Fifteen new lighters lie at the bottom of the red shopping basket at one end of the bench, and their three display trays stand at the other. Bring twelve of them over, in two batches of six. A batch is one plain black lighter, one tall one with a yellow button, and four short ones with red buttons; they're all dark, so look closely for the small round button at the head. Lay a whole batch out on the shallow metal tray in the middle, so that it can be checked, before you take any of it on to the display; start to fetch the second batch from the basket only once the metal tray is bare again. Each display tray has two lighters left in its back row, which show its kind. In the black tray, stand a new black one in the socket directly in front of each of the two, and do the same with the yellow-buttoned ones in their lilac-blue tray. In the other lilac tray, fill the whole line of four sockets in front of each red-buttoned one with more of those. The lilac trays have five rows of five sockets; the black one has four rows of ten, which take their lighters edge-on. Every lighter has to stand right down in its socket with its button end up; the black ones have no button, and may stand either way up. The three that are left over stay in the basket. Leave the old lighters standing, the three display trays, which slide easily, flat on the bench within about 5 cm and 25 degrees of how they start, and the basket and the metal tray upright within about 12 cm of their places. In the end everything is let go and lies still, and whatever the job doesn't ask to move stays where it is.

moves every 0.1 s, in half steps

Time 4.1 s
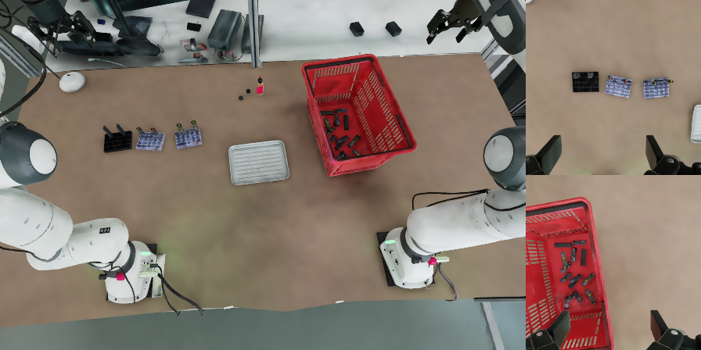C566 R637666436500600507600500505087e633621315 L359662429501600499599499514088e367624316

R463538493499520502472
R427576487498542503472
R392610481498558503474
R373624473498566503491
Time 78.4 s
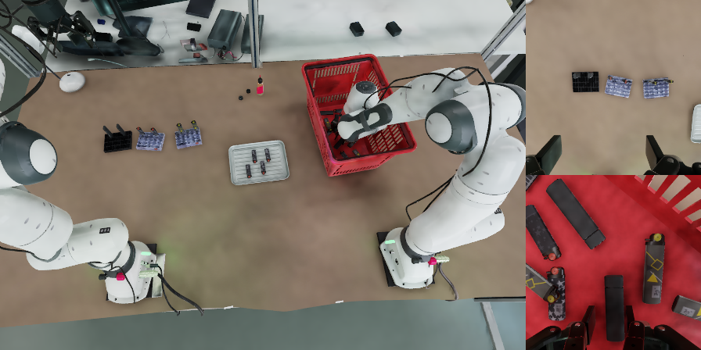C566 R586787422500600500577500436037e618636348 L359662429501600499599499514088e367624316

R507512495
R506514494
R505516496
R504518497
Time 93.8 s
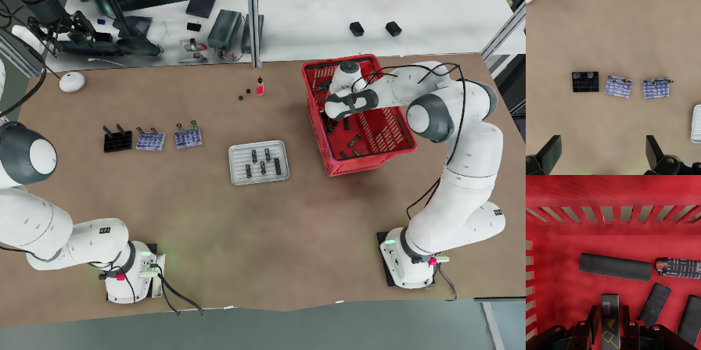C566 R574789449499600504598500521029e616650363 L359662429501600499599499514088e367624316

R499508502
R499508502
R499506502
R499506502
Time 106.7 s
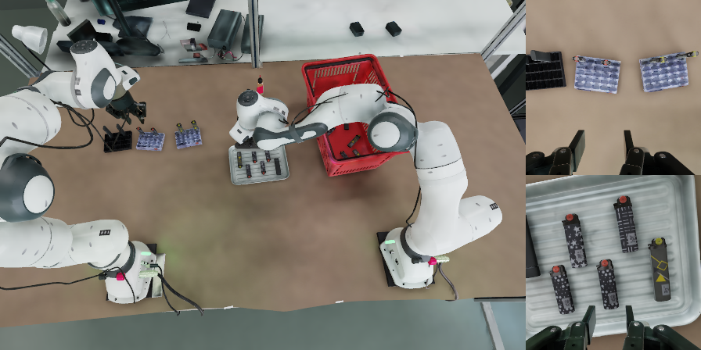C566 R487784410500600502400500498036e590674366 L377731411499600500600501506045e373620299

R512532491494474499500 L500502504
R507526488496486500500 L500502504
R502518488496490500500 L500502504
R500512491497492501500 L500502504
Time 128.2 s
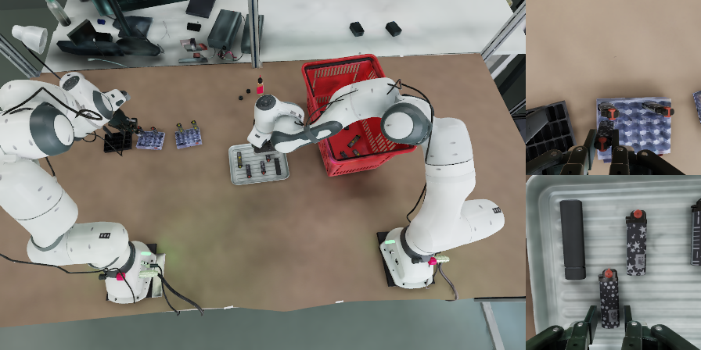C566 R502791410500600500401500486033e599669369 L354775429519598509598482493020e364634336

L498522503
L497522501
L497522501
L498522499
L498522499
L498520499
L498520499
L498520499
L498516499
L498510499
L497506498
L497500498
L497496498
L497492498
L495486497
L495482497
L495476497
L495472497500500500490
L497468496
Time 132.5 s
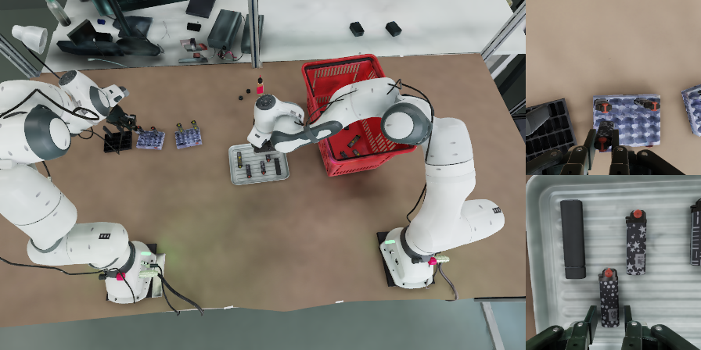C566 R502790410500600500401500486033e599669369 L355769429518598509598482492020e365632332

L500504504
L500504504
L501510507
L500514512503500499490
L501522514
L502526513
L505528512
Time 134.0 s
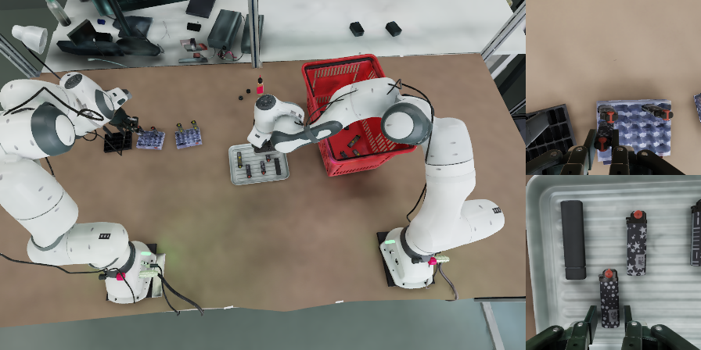C566 R502790410500600500401500486033e599669369 L354775430516598509598485492020e364634336

L506510506
L506510506
L504508505
L503508506
L502508505
L500508504
L497508505
L495508504
L494508506
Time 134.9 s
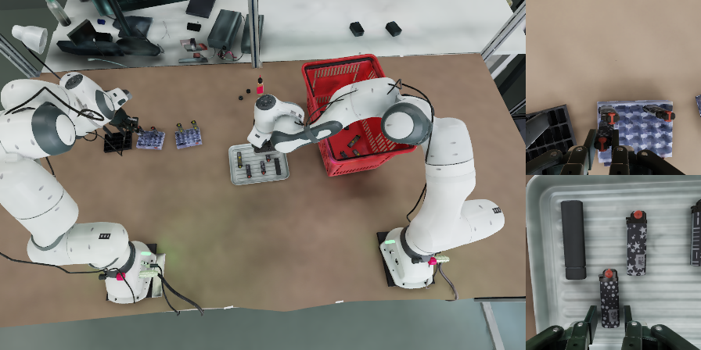C566 R502790410500600500401500486033e599669369 L354775431516598509599485492020e364635337

L494510506
L494510506
L497512505
L498512503
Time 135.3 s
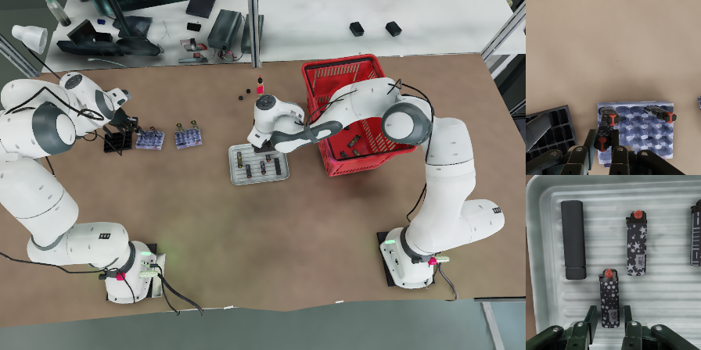C566 R502790410500600500401500486033e599669369 L354776431516598509599485493020e364635337

L500514504503502495490
L502514505503502495490
L503512504503502495490
L503508504501502494490
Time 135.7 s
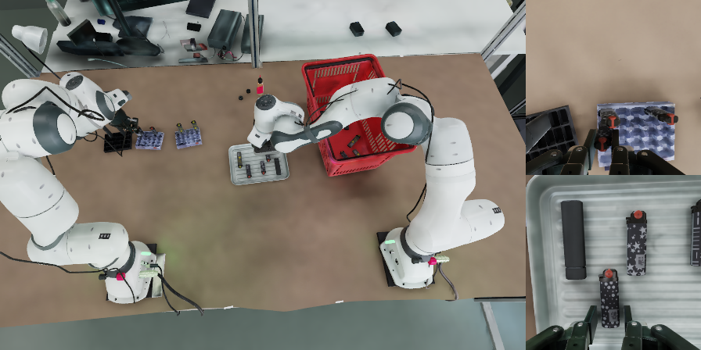C566 R502790410500600500401500486033e599669369 L353777431516598509599485493020e364635338

L503506504501502494490
L504506505503502495490
L503506504501502494490
L503504504501500494490
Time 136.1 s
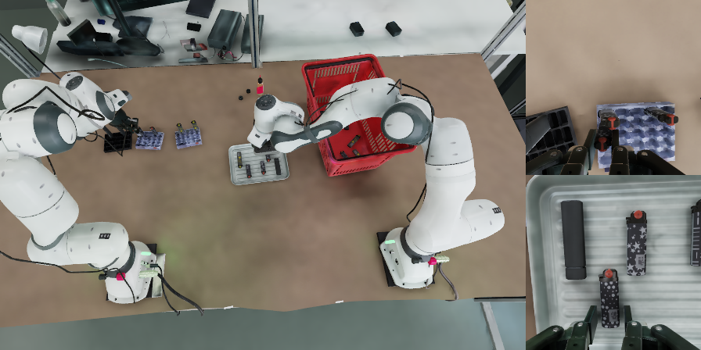C566 R502790410500600500401500486033e599669369 L353777431516598509598484492020e364636338

L503504504
hold
hold
hold
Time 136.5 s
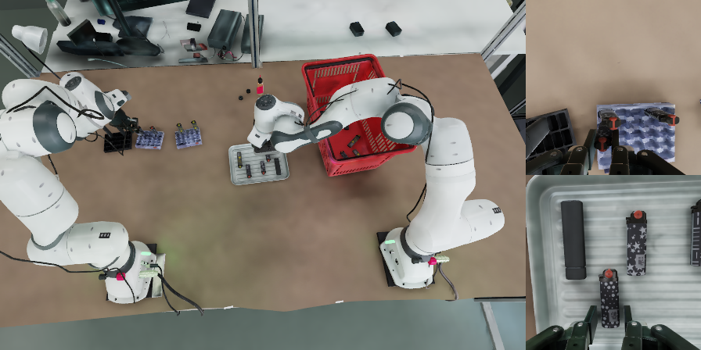C566 R502790410500600500401500486033e599669369 L353778432518598510598483492020e363636339

hold
hold
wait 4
R500500500500500500467 L499500497501500503490
R500500500500500500467 L498502499499500506490
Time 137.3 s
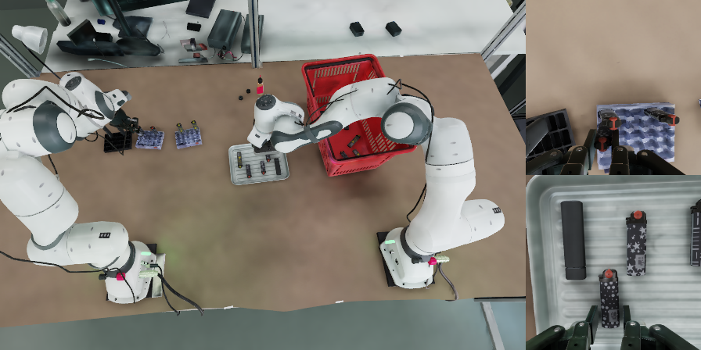C566 R502790410500600500401500486025e599669369 L354778432518598510598483492020e364636339

R500500500500500500469 L501504498499500513490
R500500500500500500480 L502506497499500518490
R481454497497508505480 L503508495499500522490
R464406494494516510480 L501510494497498526490
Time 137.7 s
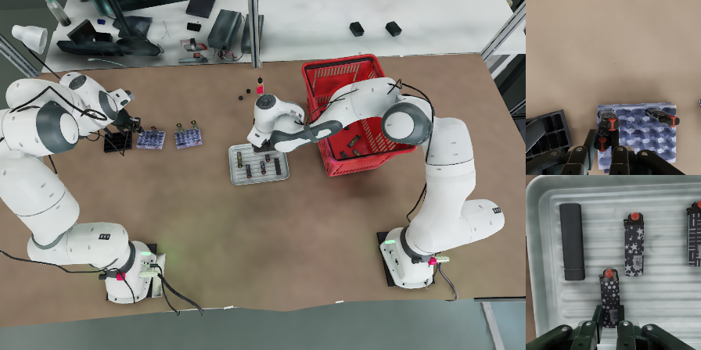C566 R500788409499600499401499488019e600668368 L355778432514599509599486492020e365636339

R432374490486534524490 L499512493497498526490
R415362489480548532490 L498510492500498525490
R401368489473560536490 L495508493502498522490
R391380490467566539490 L492506493501498519490
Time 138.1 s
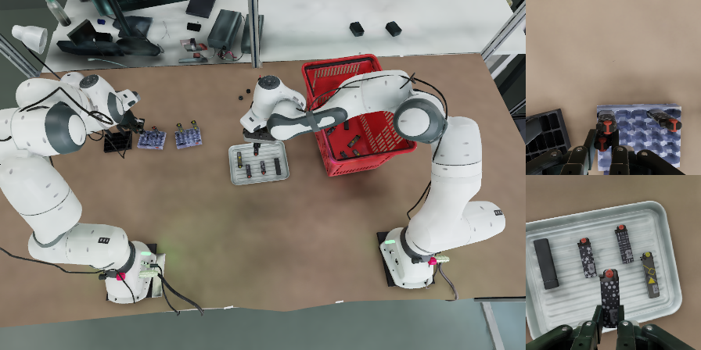C566 R488767406482598490402483510019e603662367 L357779432507600507600494492020e369636340

R386392492460568539490 L490506492501498514490
R385398493455566539490 L489506491502500513490
R390406496450566536490 L489506491501500510514
R393412500446564536490 L489506491501500510514
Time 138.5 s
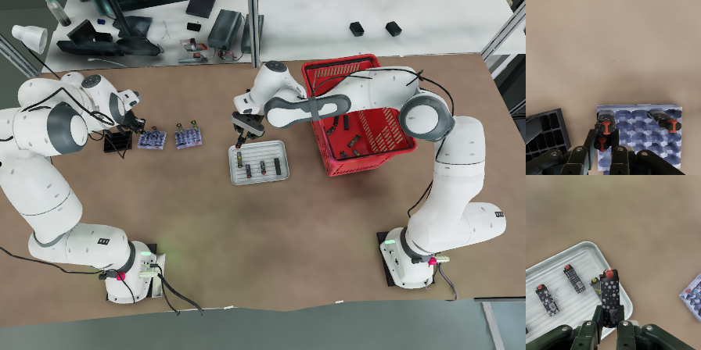C566 R474750402460589480415472544019e606661367 L357779431505600507600495492024e370636340

R401426502441562536490 L489504491501498510514
R406436505437560536490 L488504493501500510506
R417448509431556535490 L490484497502500508500
R427456512426554534490 L496464500503500506500
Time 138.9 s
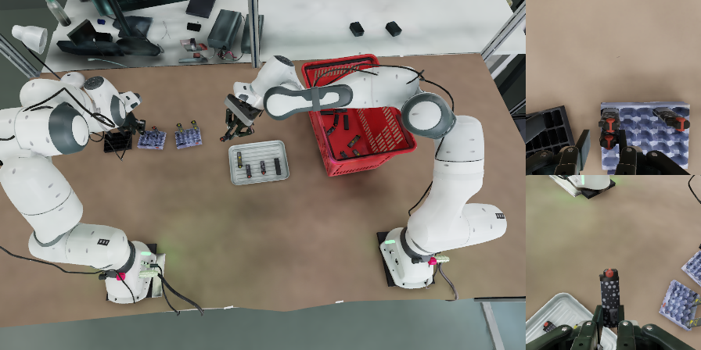C566 R464740399443577471432475569019e607663369 L356781431502600507600499492034e370637340

R438464516423550533490 L498430499
R446470518421548532490 L501398498
R462482520441536524490 L538370480505508496514
R471492520461524517490 L578356459507518492514
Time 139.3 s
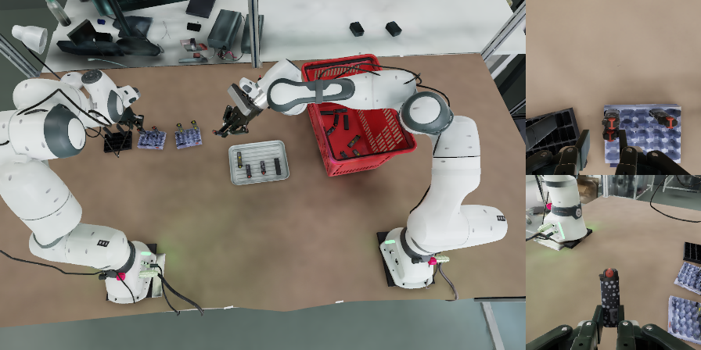C566 R458735399426556462451495587019e611672375 L357771433500600509600501490040e371633334

R479496518478514511490 L617362437511530488514
R482494515485510506490 L643374419515540485500
R482494515488510505490 L652388408518548485500
R484494516489510503490 L653396406519552483500
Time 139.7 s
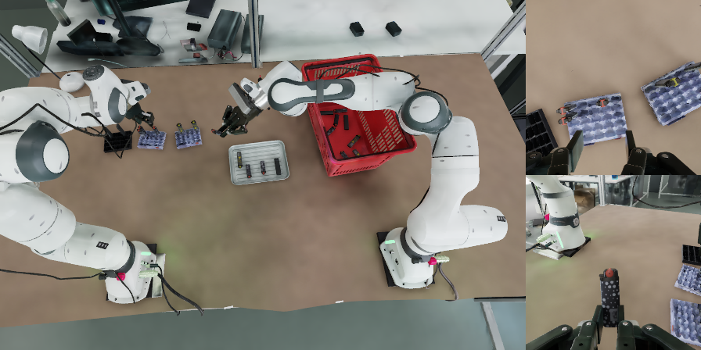C566 R457734399424553462454499589019e612675376 L377755425507599515596497472048e371625317

R487500516491508504490 L651398412522552480500
R490504513494504503490 L648398418523552479500
R494506510 L649398420525552480500
R495504504 L648398422525552480500
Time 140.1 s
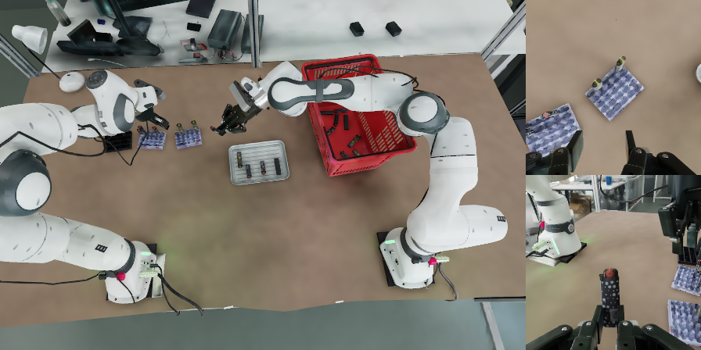C566 R456735401422550462457502590019e612677377 L400743415520596521585494448048e370621301

L650398423527552481500
L647398424527550481500
L646398426525550480500
L644400426524552481500
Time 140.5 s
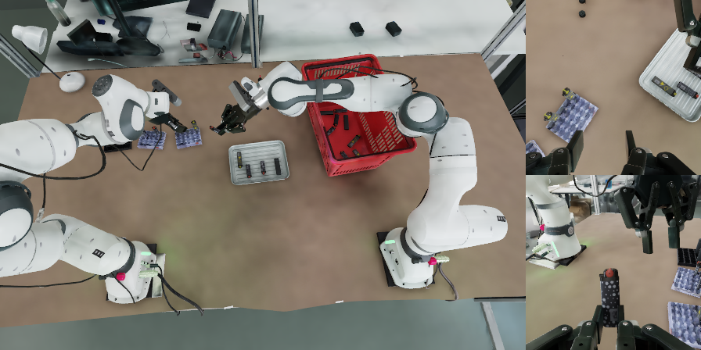C566 R455734401422549461457502590019e612678377 L423731406533591524568495427048e368620290

L635406430524552481500
R503504502 L627412436525552480500
R505504503 L611448452519542483500
R505504503 L598478467515532485500
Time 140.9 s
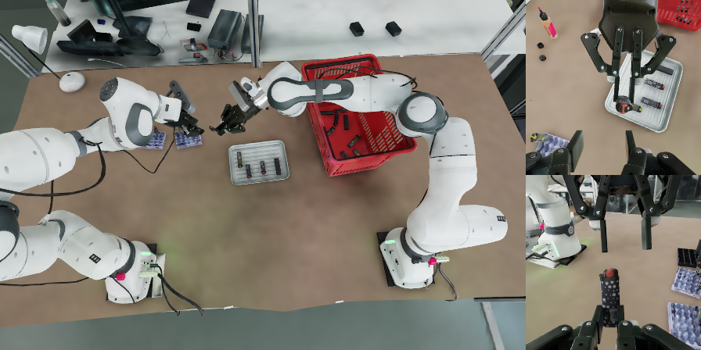C566 R455734401422549462457501590019e611678377 L442722398545586524549498413048e365620285

R504504500 L573510488510520490500
R504504500 L556530506508510493500
R504504500 L539538517505506496500
R504504500 L530536521
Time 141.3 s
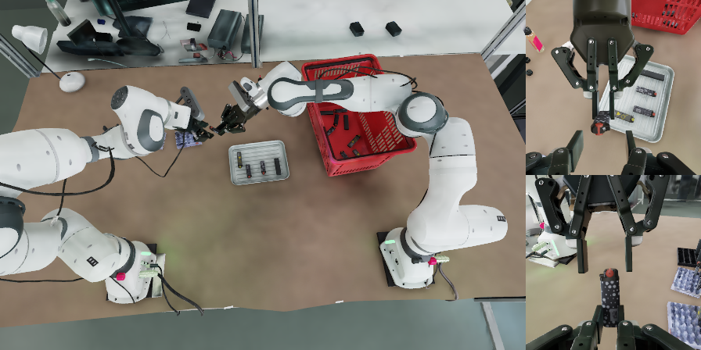C566 R455734401422549462456501590019e611678377 L450726396548584524544500410048e367620289

R504502500 L522520519
L520500518503502495500
L517488514503502495500
L516484513504502493500
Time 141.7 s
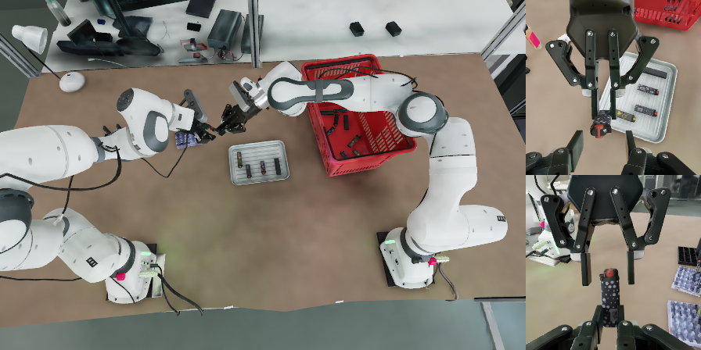C566 R455735401422550462456501590019e611678377 L450729397548585523544500410048e369620292

L515484510503502495500
L515486510503502495500
L513488510
L509494505
